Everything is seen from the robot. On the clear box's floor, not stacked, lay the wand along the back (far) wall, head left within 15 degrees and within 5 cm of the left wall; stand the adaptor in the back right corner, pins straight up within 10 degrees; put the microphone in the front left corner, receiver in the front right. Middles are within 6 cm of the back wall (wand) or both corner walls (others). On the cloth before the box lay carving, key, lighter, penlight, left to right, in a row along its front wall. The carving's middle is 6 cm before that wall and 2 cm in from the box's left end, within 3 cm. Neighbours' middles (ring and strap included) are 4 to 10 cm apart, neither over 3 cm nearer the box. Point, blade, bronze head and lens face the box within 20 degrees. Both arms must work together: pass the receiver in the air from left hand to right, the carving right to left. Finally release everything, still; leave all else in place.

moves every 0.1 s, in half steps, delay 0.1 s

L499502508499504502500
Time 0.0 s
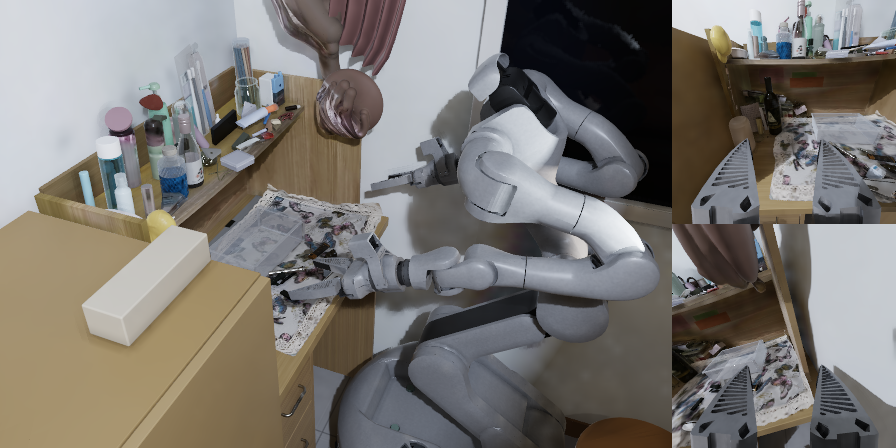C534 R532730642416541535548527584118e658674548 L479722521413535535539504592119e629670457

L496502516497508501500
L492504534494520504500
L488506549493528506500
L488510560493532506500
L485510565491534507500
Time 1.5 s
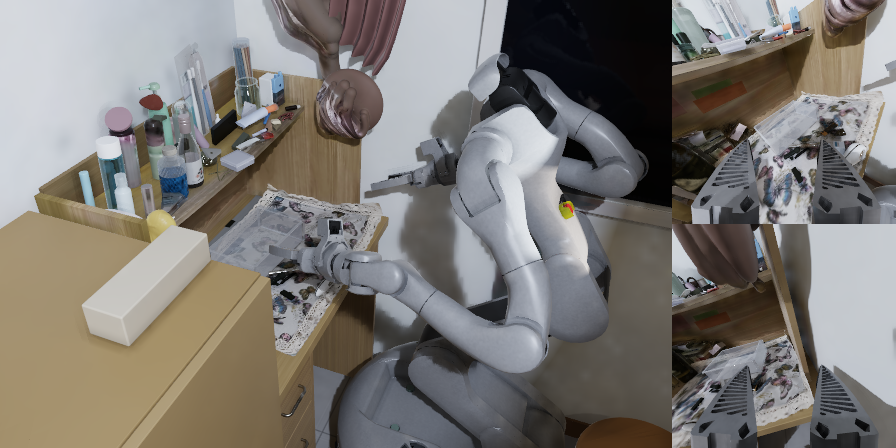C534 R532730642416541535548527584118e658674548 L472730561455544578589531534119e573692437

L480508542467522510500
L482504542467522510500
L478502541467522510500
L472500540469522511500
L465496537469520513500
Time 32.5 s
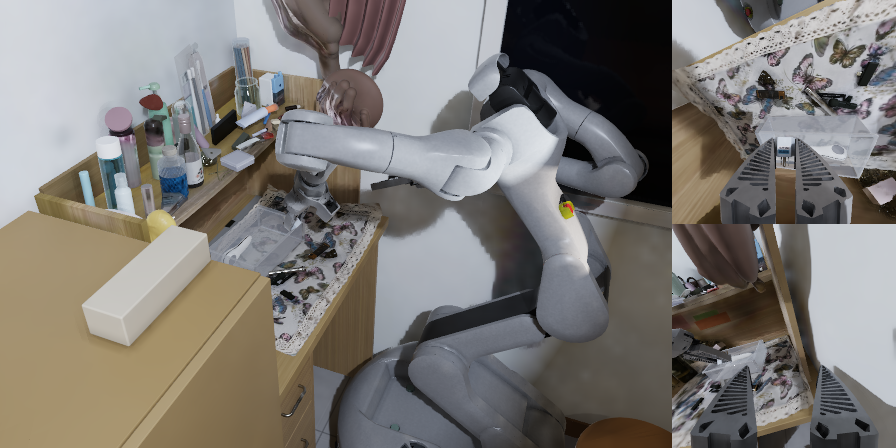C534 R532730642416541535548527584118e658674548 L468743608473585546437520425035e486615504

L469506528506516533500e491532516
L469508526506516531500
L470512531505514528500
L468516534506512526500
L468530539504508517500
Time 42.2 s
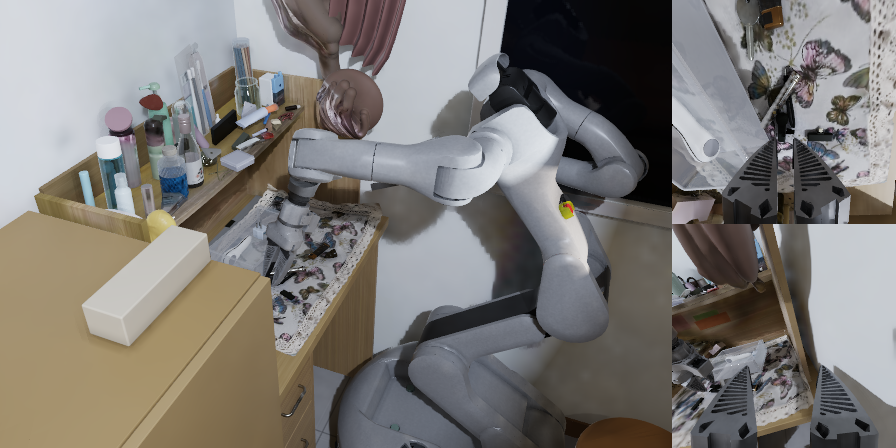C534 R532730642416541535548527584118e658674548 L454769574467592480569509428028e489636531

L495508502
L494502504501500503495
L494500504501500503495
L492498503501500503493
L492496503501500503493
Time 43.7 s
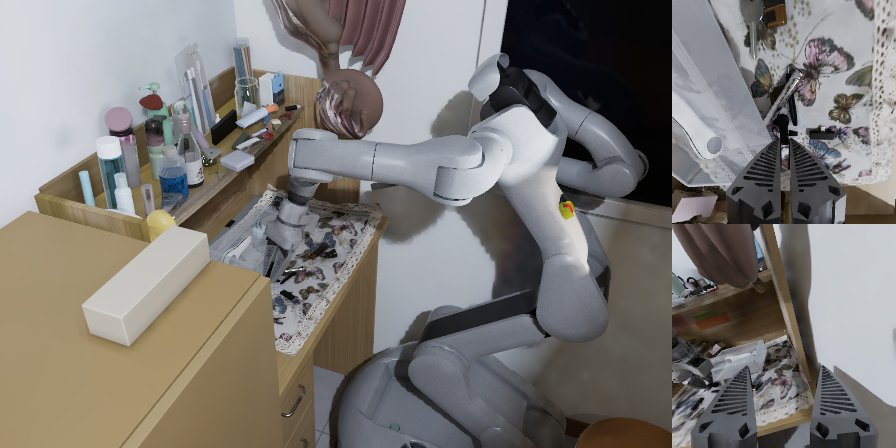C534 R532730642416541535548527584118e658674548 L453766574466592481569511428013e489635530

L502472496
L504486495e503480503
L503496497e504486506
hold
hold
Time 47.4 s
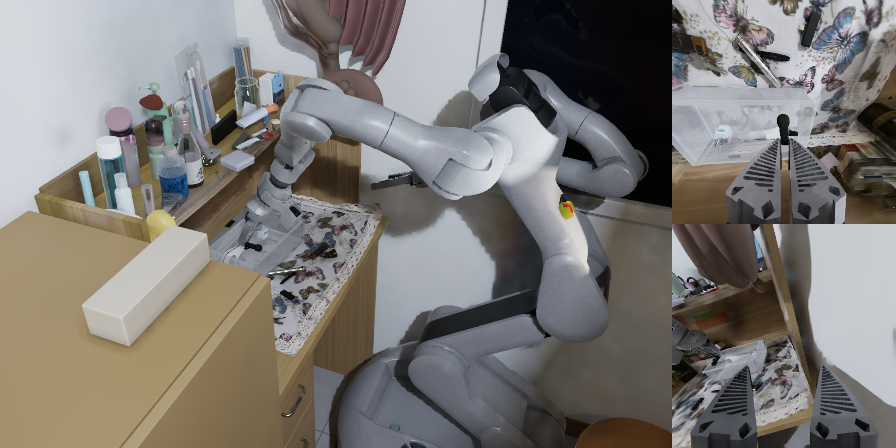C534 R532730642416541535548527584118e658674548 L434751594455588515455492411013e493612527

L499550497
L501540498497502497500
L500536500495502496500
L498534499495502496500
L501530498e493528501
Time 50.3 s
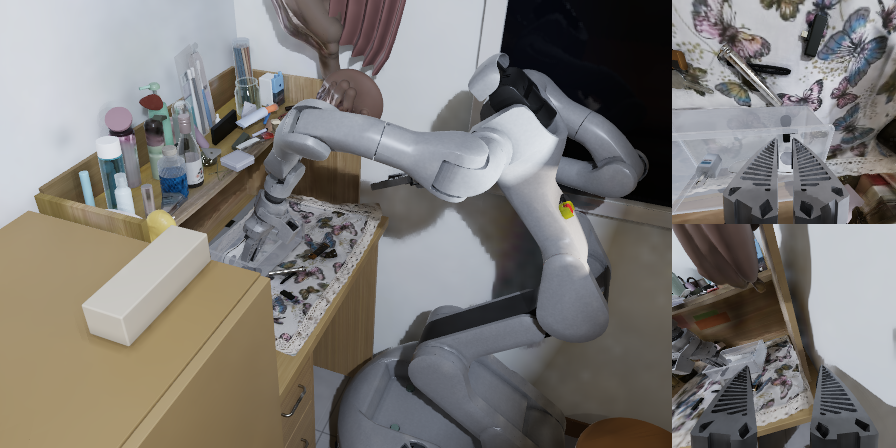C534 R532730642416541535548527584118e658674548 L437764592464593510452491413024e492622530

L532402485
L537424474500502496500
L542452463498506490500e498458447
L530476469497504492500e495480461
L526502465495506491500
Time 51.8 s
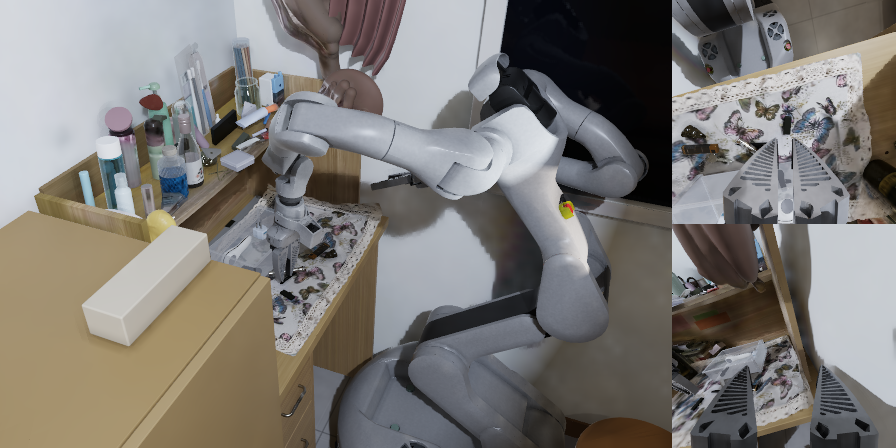C534 R532730642416541535548527584118e658674548 L465759568490599504438497422024e489611512

L510514481498504495500
L507512483498504495500
L506510485
L505508487
L507508490499502497500
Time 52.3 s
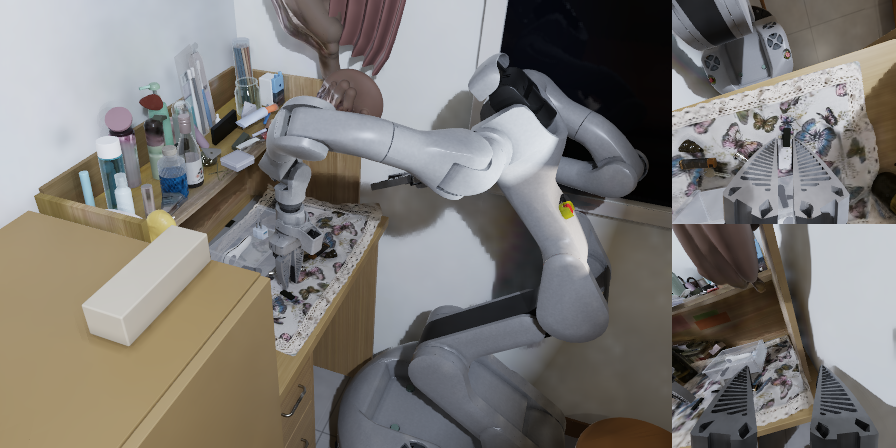C534 R532730642416541535548527584118e658674548 L468762564495600503435499424024e488613511

L502508490
L502508490499504497500
L505506489
L501504492
L498502495
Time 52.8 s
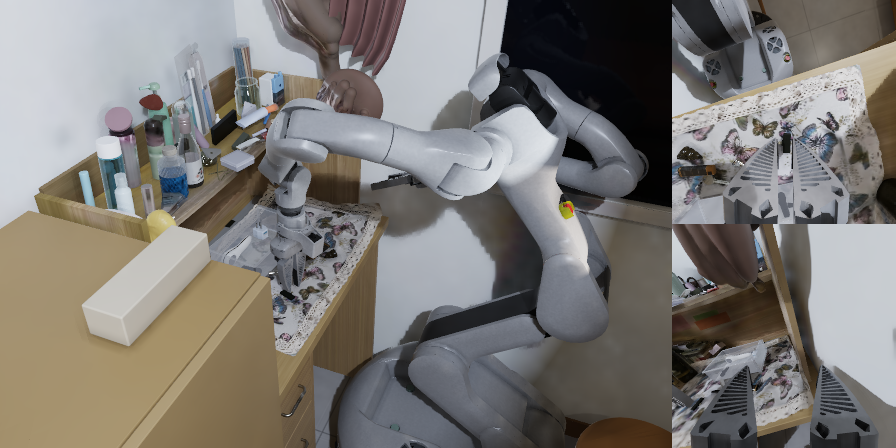C534 R532730642416541535548527584118e658674548 L470764562497600503434500425024e488613511

L497502497
L497502497
L497502497
L497500497
hold
hold
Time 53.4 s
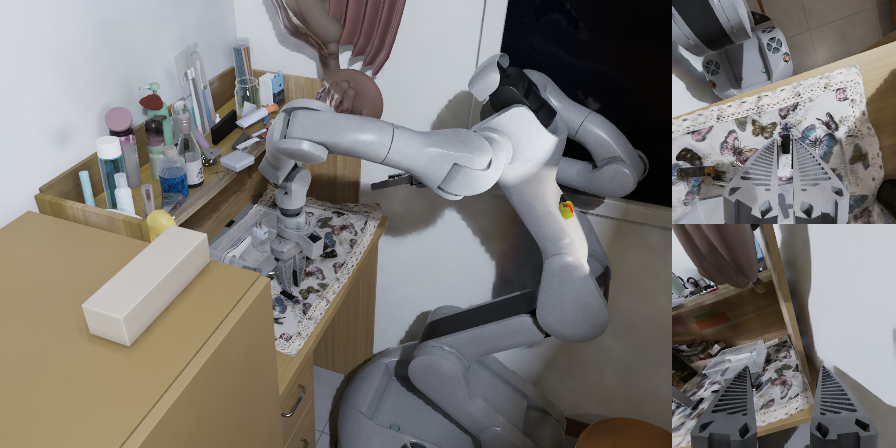C534 R532730642416541535548527584118e658674548 L470764562497600503434500425025e488614510

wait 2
L500502500
L498504499
L500508500500500500505
L500512500498500499505
L499514502
L502508501
L502508501
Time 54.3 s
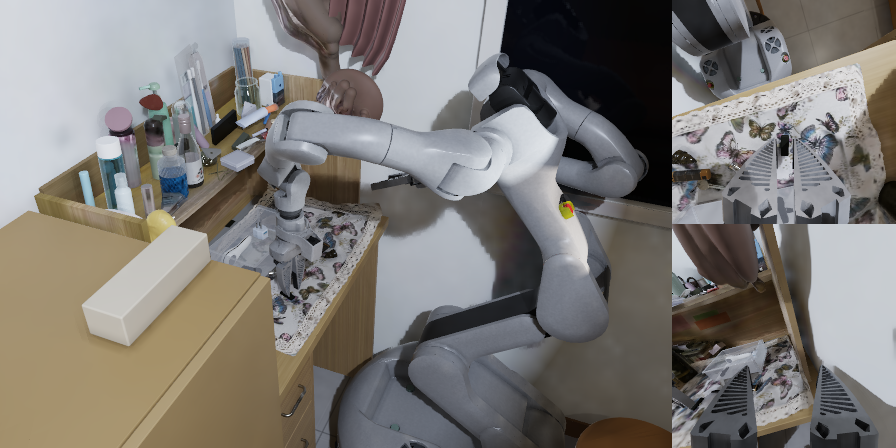C534 R532730642416541535548527584118e658674548 L469766562497600502434499425028e487615511

L500510500
L500512500
L500510500
L499512502
L499512502
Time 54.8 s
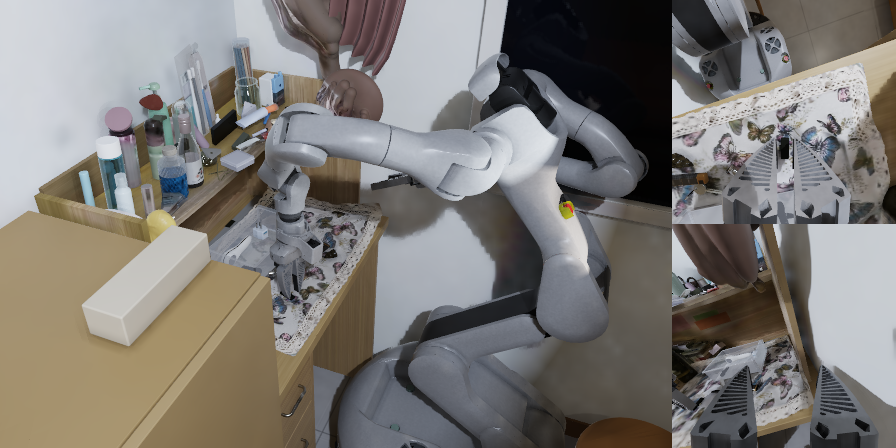C534 R532730642416541535548527584118e658674548 L470768561498600502434500425028e487616512

L499512502
L499510502
L499508502
L499508502
L497506501
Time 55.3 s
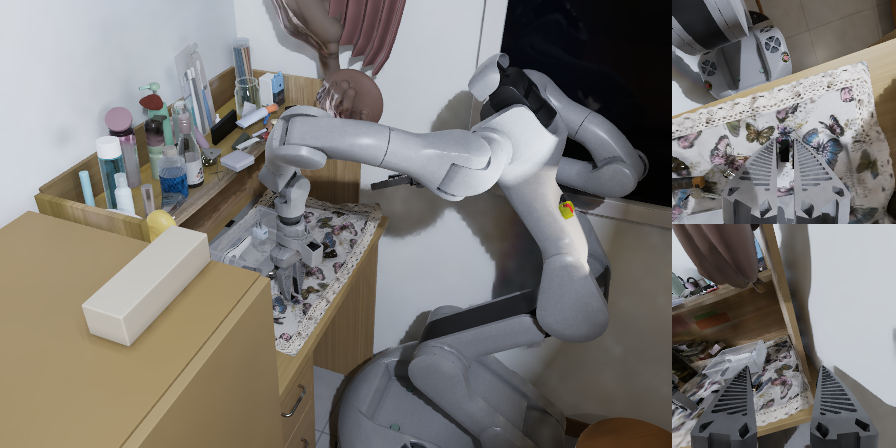C534 R532730642416541535548527584118e658674548 L470770561498600502434500425028e487618513

L497506501
L499506502
L499506502
L498506504
L500500500
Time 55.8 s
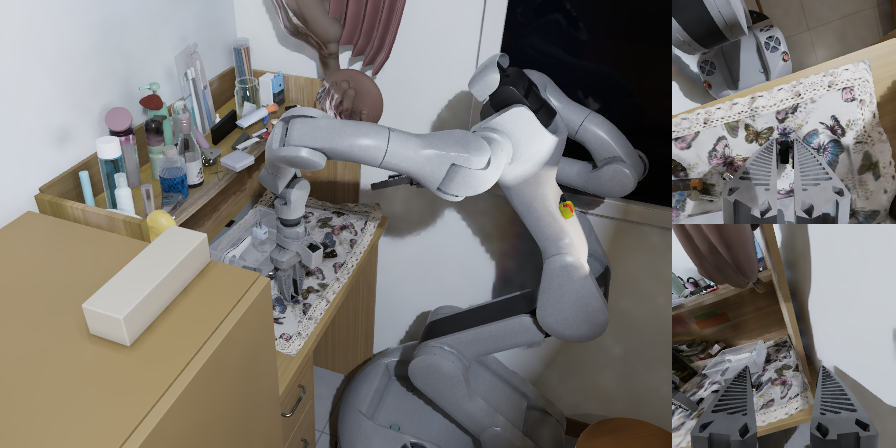C534 R532730642416541535548527584118e658674548 L470771561498600502434500425028e486619513

hold
L500498500
hold
L500500500500500500495
L499500502500500500495
L499500502500500500494
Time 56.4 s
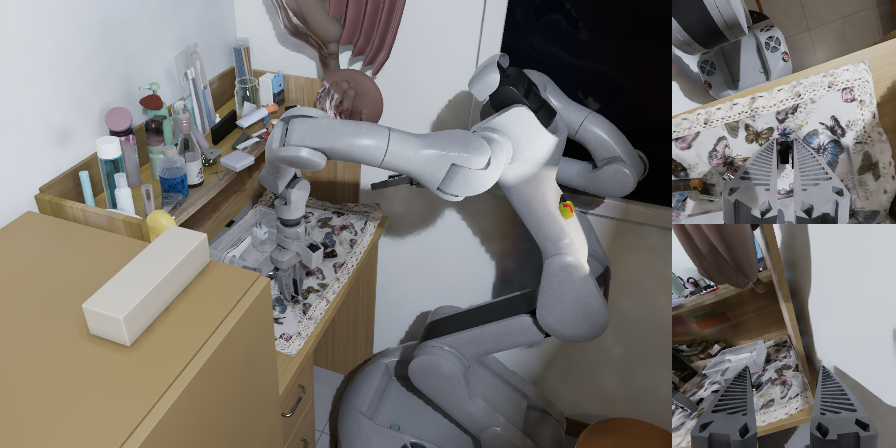C534 R532730642416541535548527584118e658674548 L470771561498600502434500425025e486618512

L500500500500500500494
L500500500500500500494
L500500500500500500494
L500500500500500500494
L500500500500500500495
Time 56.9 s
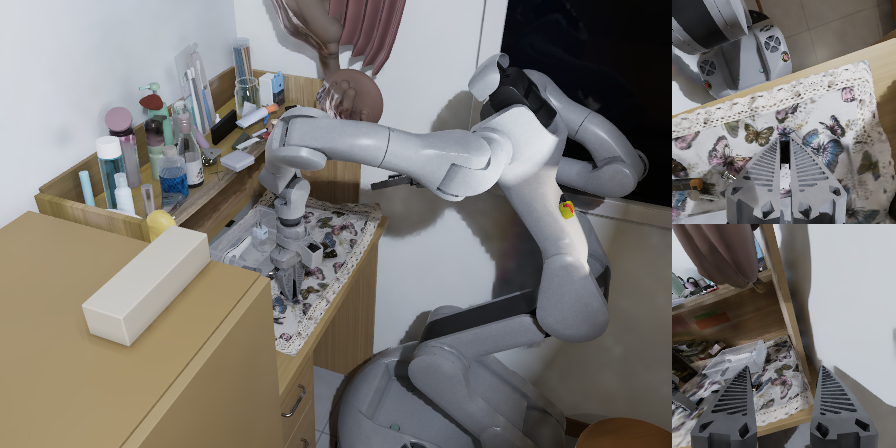C534 R532730642416541535548527584118e658674548 L470771561498600502434500425015e486618513

L500500500500500500495
L500500500500500500495
L500492500500500500507
L500482500
L503468499
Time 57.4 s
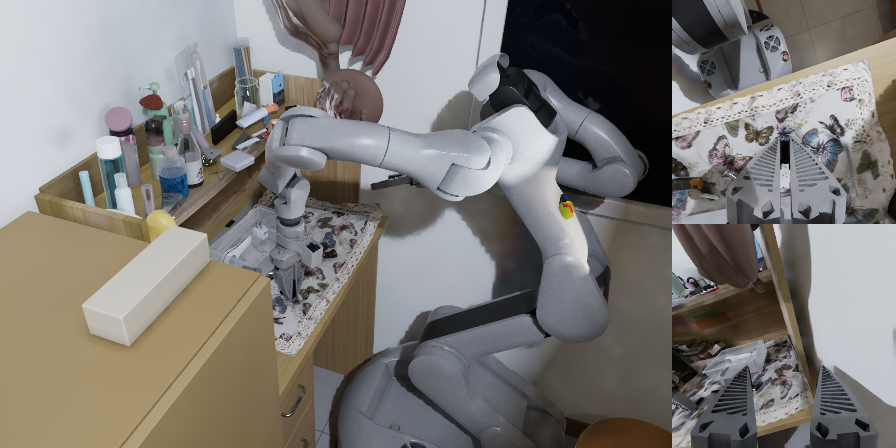C534 R532730642416541535548527584118e658674548 L469770561497600502434500425014e487618512

L504458500
L504462502
L502470501
L504484502
L504494502
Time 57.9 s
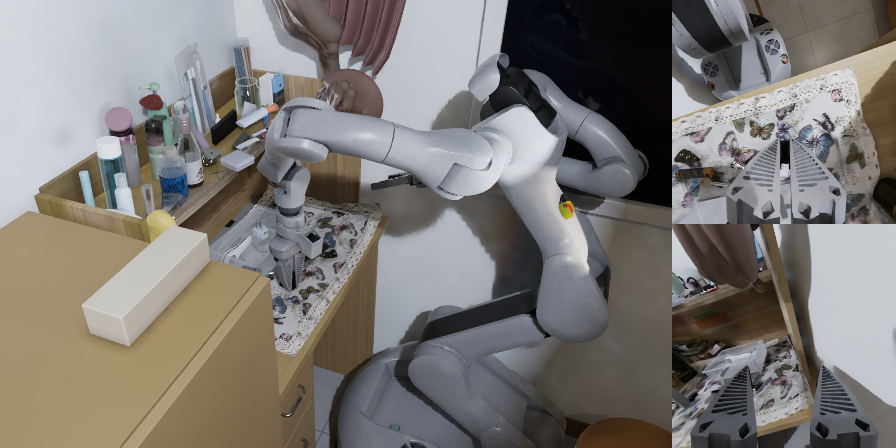C534 R532730642416541535548527584118e658674548 L469763561497600502434499425014e488613510

L504498502
L504498502
L504498502
L504498502
hold
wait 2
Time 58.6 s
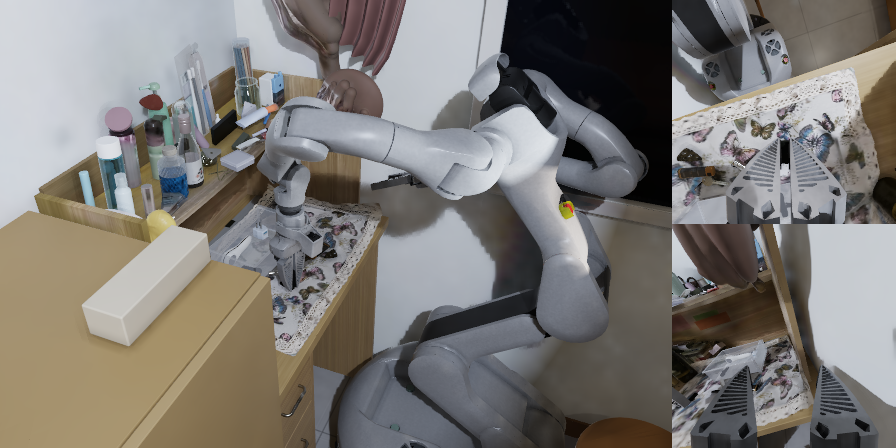C534 R532730642416541535548527584118e658675549 L470762561497600502434500425014e488612509

R495500496 L504494506504502500500
R488502493499498502500 L507488514510502498500
R474504485496494505489e525522539 L511474531520504498500
R463506476493492506489e532532553 L515464541529504497500
R454506470495488507482 L519456552536504496500
R449506467492488508488 L521454554538506497500
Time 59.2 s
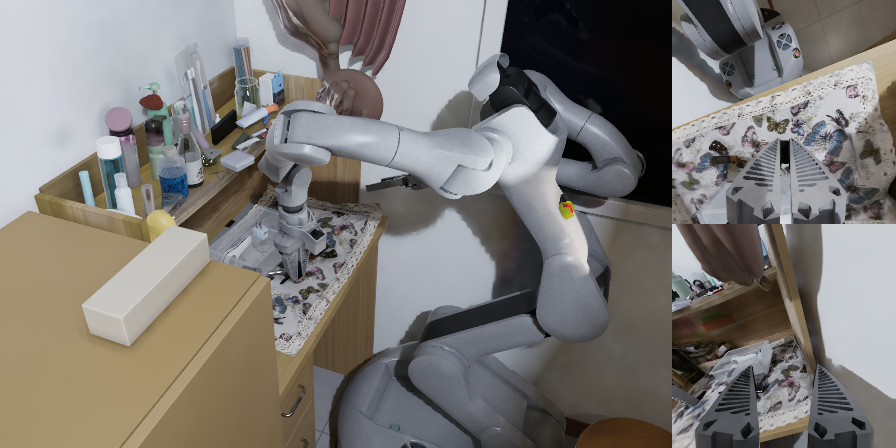C534 R527731639413539531544531584103e662679555 L474757567501598518432514428014e488610500

R464504476495492507495e510528537 L511470535524504499500
R463502476495492507488e513528542 L513476540524502499500
R454506470494490508488 L521474559536504498500e499530435
R465504479496494505494 L514484539525502497500e499528450
R466502477494494504488 L518494536523502497500
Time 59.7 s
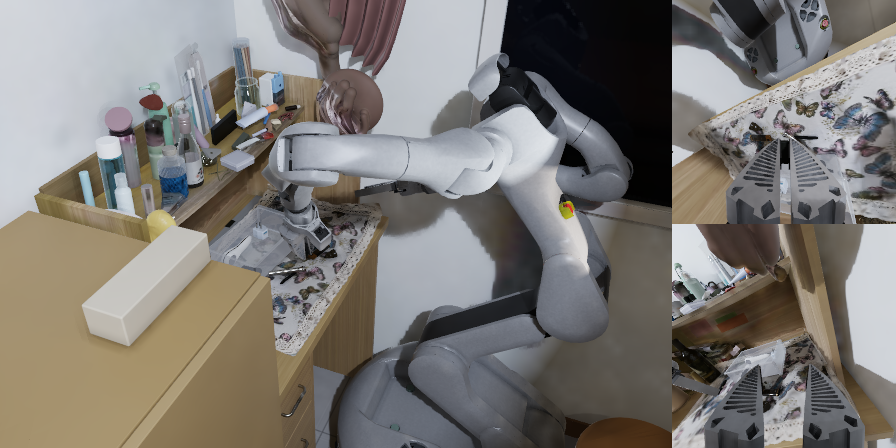C534 R517732632409535522536537586081e662687563 L479749579504590543429533437014e489612485

R456504471492490508488 L523492558531504498500
R465504479495492507495e492528525 L520496541522502499500
R464502476495492507488e490528524 L521496543525502497500
R455502472492492508488 L526492561533504499500
R465502479495494507495 L522498542525502497500
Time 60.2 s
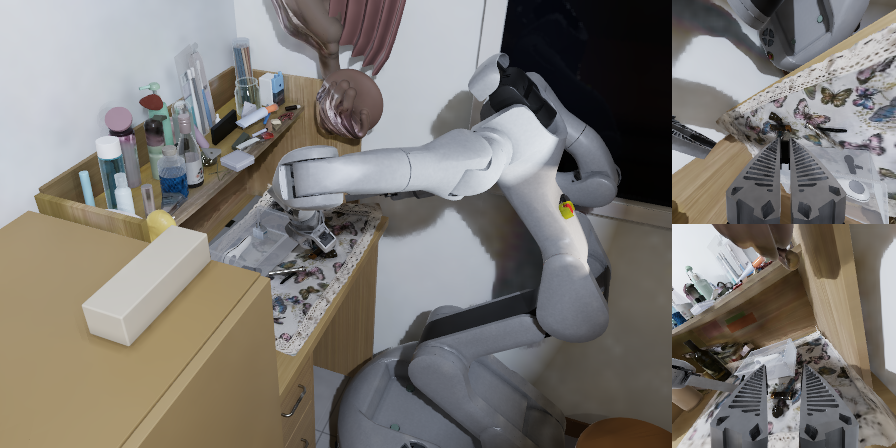C534 R508733627406532515528543586059e658694567 L484746592507578562428547449014e488620478

R466502477496492505488 L522498540523504497500e495546485
R463502476495492507488 L521494548527504498500
R463502474495492507494 L520502539523502497500
R471500481496494505492 L516502533520502500500
R476498485496494505491 L512500529517502501500
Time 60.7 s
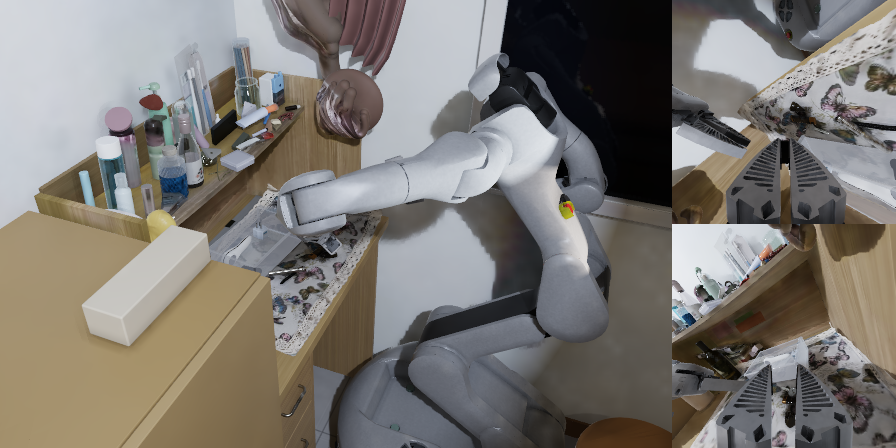C534 R500734622404528508521548585042e653700569 L489744603511562577428559462014e487631476

R480500485496494505495 L511500524513502499500
R484502487 L509500521511502500500
R487500490 L508500516509502499500
R490500493499498502500 L508500512509502499500
R493502497 L504500510506502500500
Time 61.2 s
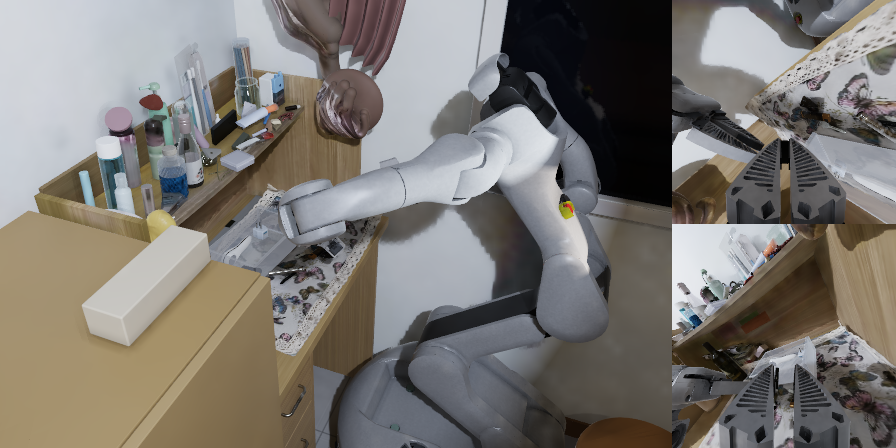C534 R496734619403526505517550585035e651703571 L491744608512554583428563470014e486636477

R492500494499498502500 L504502510506502502500
R492498494 L504500510506502502500
R492498494497498501500 L505500509506500500500
R492498492 L502498510e502518496
R496500494 L502500505
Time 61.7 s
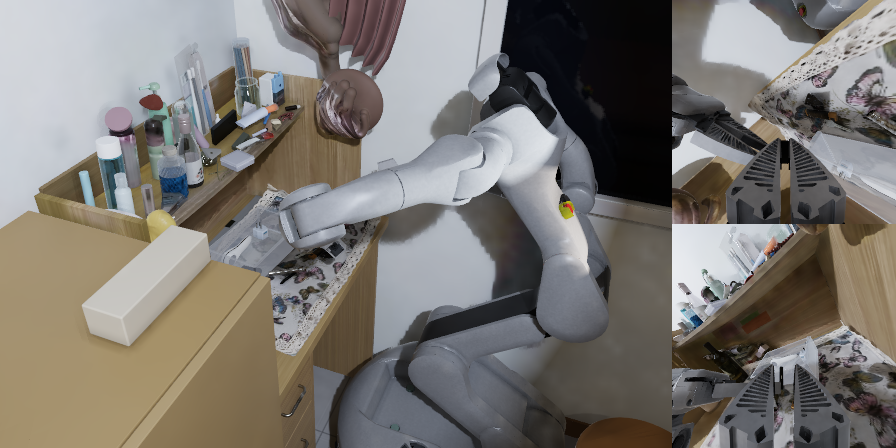C534 R495734618403525504516551585035e650704571 L492743611512550586428564473014e485639478

R497502497 L504510495
L502508496
L501504498
L501504498
L501504498
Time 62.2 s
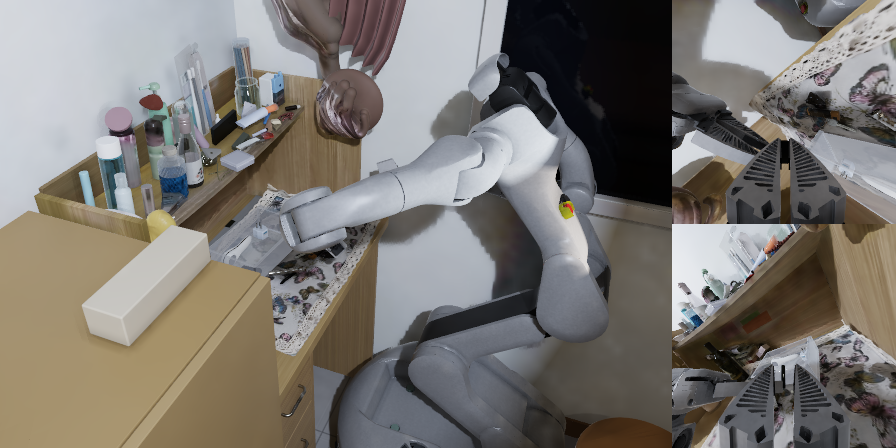C534 R494735618403525503516551584035e649704571 L492743611512549586428564473014e485640477

L501504498
hold
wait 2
R496500500
R492502499
R485504500499500502495
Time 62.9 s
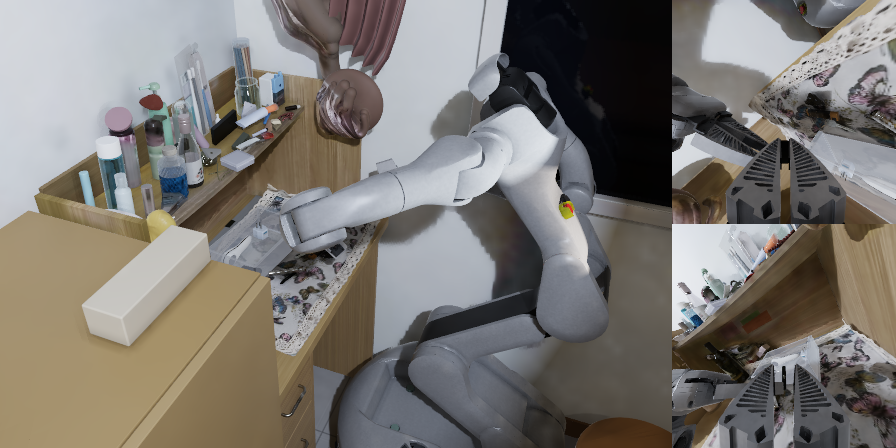C534 R494735617403525503516551584035e649704572 L493744611512550586428564473014e485640477

R480508500501498503495
R484502502
R487500501
R485502500
R487502501
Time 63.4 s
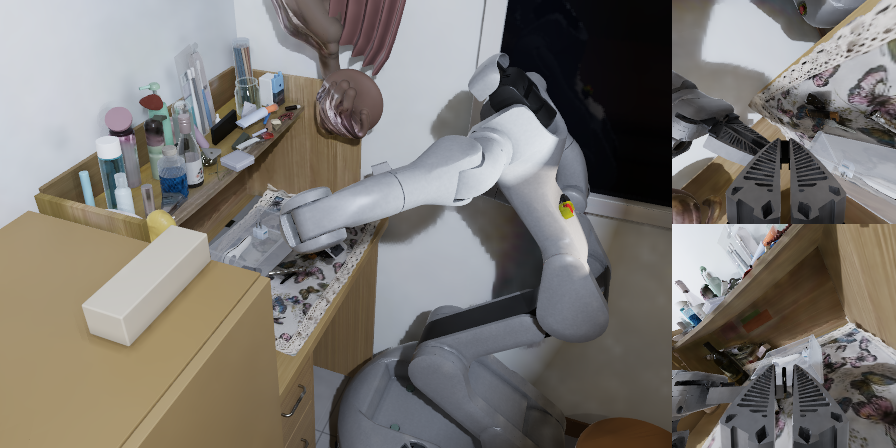C534 R490737617403524502514552584030e646707573 L493744611512550586428564473014e485640477

R490500504
R492502503
R490504502
R490504502
R494500504
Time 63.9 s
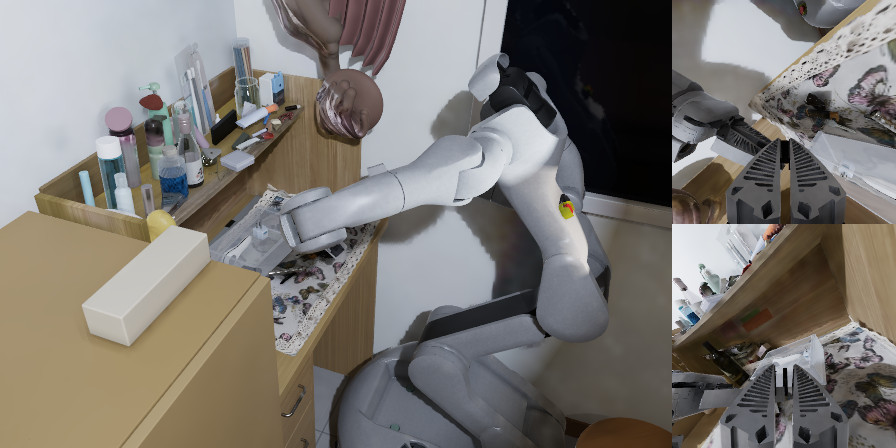C534 R487738616403524501514552584030e644708573 L493744611512550586428564473014e485640477

R496500505502502501495
R496500505503502499495
R498500506501500498492
R498498504500500500492
R500496506502500501492
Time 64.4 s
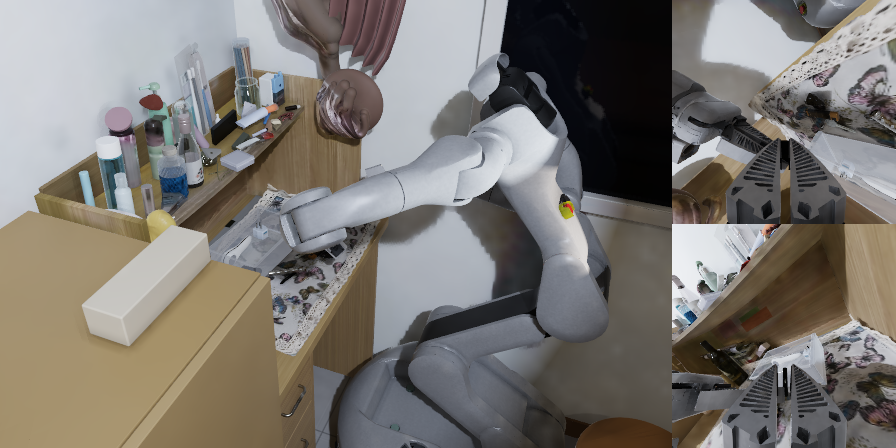C534 R486739616403525502515552584021e643709573 L493744611512550586428564473014e485640477

R500496504502500501492
R500496504502500501493
R500496504502502501495
R501496503502500501495
R502498501500500500495
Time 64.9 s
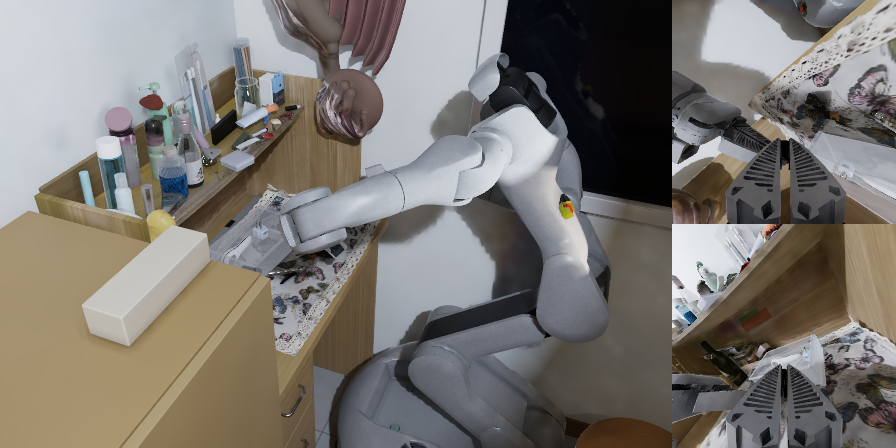C534 R486738617403525502515551585007e643709573 L493743611512550586428564473014e485640477

R502498501500500500495
R500500500500500500495
R500500500500500500495
R500500500500500500506
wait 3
L500500500500500500514
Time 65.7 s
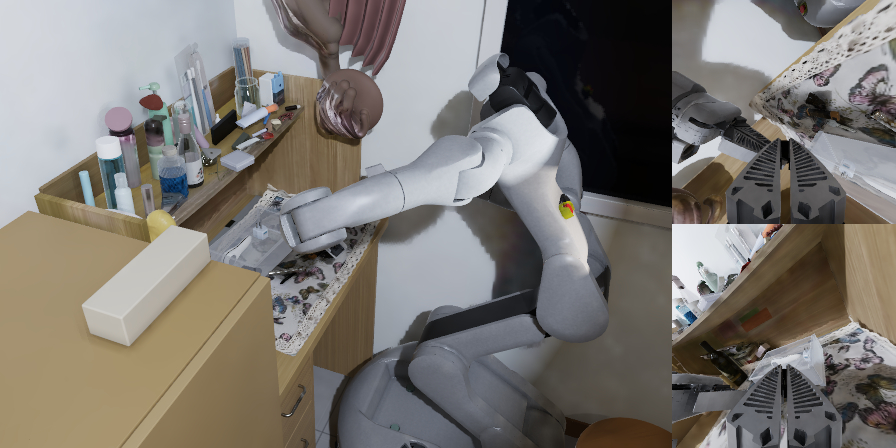C534 R486738617403525502515551585007e643709573 L493743611512549586428564474014e485640477

L500500500500500500510
L500500500500502500505
hold
L504496502
L502496501
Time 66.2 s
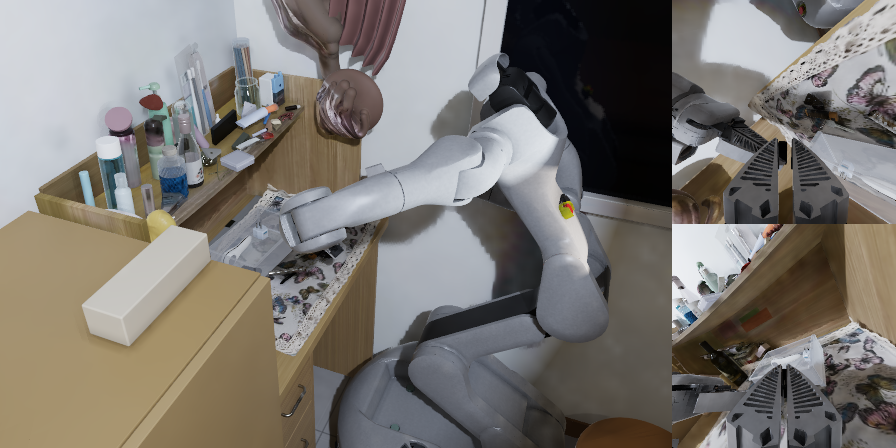C534 R486738617403525502515551585007e643709573 L492744611512550586428564473023e485640477

L502496494
L503494488
L501494477497498497500
L501492468493496495500
R490500502503502497500 L493494465486490492500
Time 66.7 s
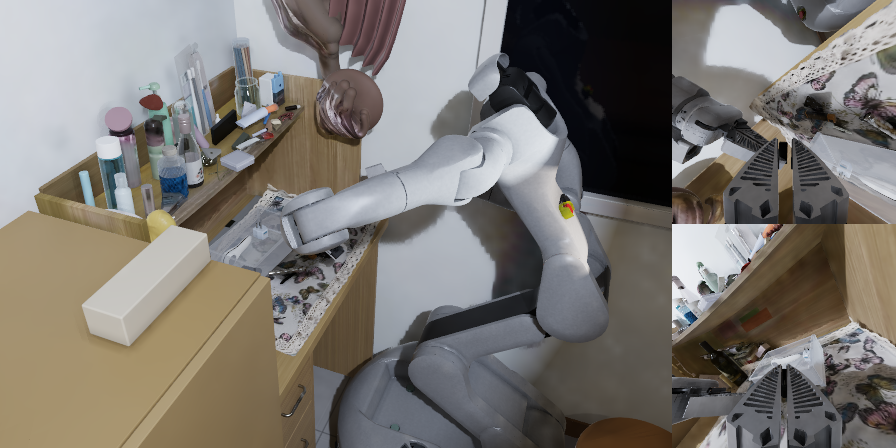C534 R486738617403525502515551585007e642709574 L493743608513551585428564473023e486638475

R480500507507502494500 L489494465479486489500
R457498510517502490500 L487494469472484488500
R441498516526502485500 L485494470471484488500
R431494521527502483500 L487492473473486487500
R425492523529504484500 L489492476475486487500
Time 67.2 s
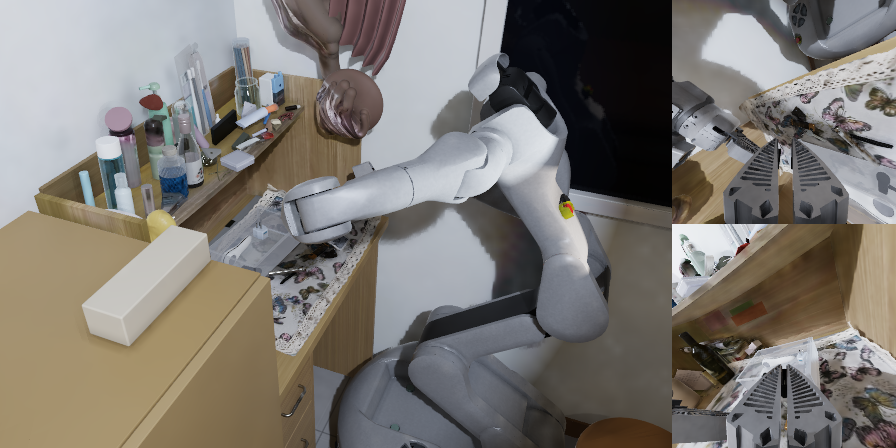C534 R478740620406533508521538590007e634713577 L490743599509567573440563450023e489630471

R445488516520502489500 L492494484482492492500
R450496516520504484500 L487496479479490493500
R444506520525506478500 L482500471474484489500e500480511
R444508520520510474500 L475500466473480491505e501482509
R455512520517514470500 L476508455471478492505
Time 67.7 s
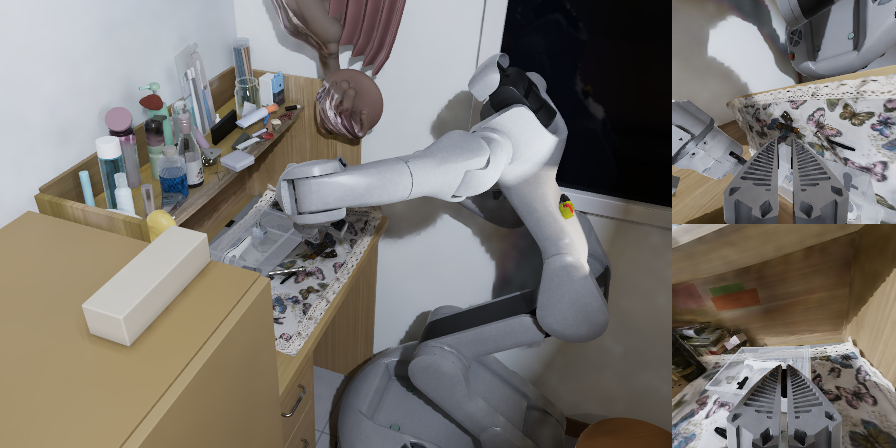C534 R464741624414546520530515594007e613719581 L487743592507581558453554430024e489623474

R460514513515514469500 L471506455472478495505
R462514512513514469500 L463502458473476497500
R467522510508516471500 L464504457473476497500
R472528505505516472500 L464504457473476497500
R481546499498514473500 L464504457473476497500e494494524
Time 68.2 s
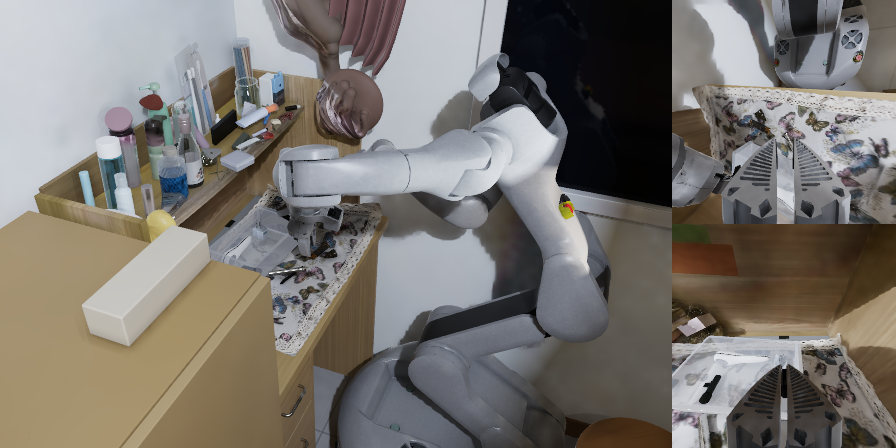C534 R457748629434565538544493589007e585714576 L480746579502593536472535411028e488618479

R488554497492514477500e433464489 L468504458473476497500e494498526
R493534495495508487500e462482503 L486508472482484497500
R496526500497506492500 L486506477486486498505
R499536502495508491500 L482506471482484497505
R498534499495506491500 L481506473484484497500
